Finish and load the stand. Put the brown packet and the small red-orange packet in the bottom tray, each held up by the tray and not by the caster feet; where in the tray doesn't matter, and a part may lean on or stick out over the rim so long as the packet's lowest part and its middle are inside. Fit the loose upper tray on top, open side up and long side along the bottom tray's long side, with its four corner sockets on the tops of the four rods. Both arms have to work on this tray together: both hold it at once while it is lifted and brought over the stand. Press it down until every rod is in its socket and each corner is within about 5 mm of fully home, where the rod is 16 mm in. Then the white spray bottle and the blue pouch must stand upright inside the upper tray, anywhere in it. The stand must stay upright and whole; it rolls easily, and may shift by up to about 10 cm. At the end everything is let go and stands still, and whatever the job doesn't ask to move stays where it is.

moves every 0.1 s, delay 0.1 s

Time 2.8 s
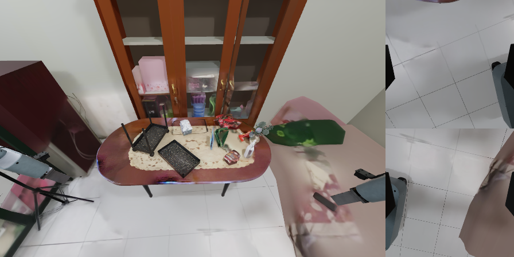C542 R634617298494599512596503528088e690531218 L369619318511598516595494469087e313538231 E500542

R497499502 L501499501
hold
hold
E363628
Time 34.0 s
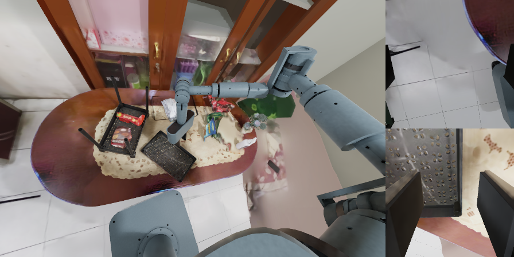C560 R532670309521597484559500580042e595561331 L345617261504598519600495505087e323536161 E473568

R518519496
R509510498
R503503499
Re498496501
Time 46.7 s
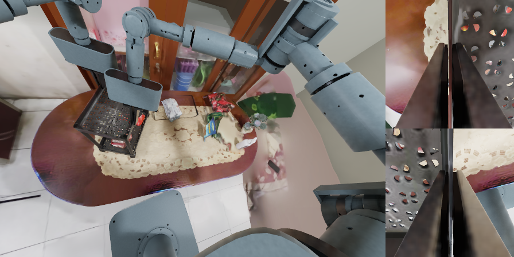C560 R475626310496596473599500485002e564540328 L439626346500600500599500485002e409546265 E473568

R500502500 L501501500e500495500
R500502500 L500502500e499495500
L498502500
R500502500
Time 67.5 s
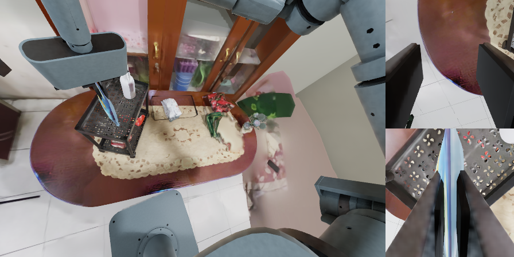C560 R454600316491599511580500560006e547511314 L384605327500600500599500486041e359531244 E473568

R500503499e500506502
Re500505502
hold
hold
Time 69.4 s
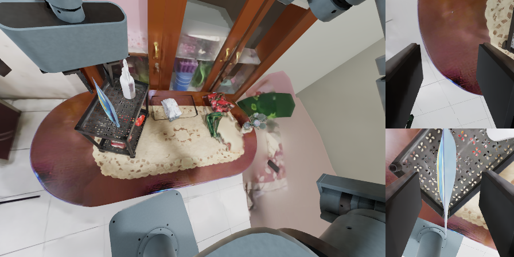C560 R456585315492599511580500561045e549505312 L384605327500600500599500486041e359531244 E473568

R543482506e543489517
R553491510
R560496512
R561499514
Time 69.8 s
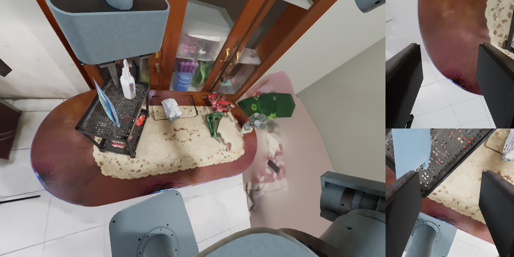C560 R477576316491599511579500561045e570499319 L384605327500600500599500486041e359531244 E473568

R561502515
R555502513
R548501511
R535501508
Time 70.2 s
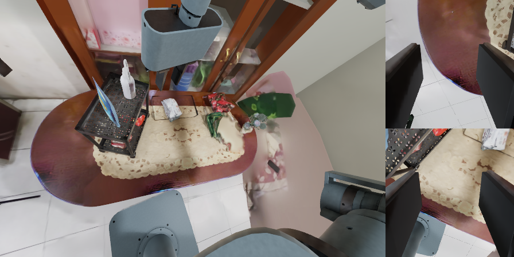C560 R499577321491599511579500561045e592497323 L384605327500600500599500486041e359531244 E473568

R524500506
R512500503
R503500502
hold
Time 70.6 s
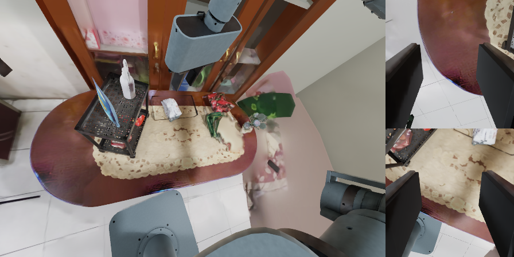C560 R510577323491599511580500560045e604498323 L384605327500600500599500486041e359531244 E473568

hold
hold
hold
hold
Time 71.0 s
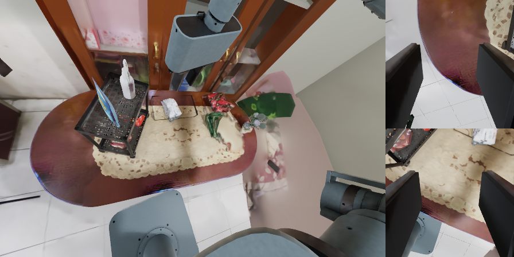C560 R510577323491599511580500560045e604498323 L384605327500600500599500486041e359531244 E473568

hold
hold
hold
hold
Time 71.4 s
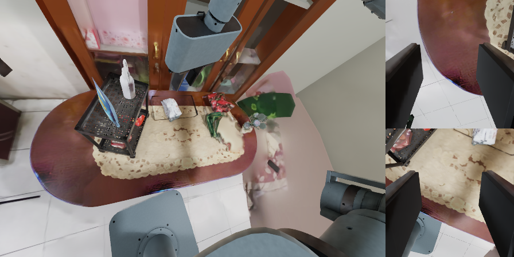C560 R510577323491599511580500560045e604498323 L384605327500600500599500486041e359531244 E473568

hold
hold
hold
hold
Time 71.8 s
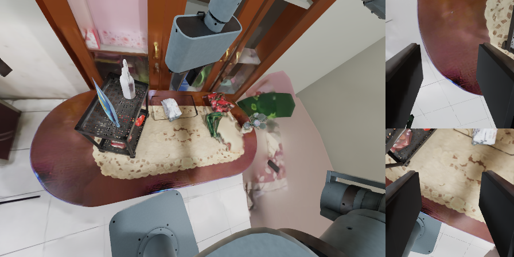C560 R510577323491599511580500560045e604498323 L384605327500600500599500486041e359531244 E473568

done
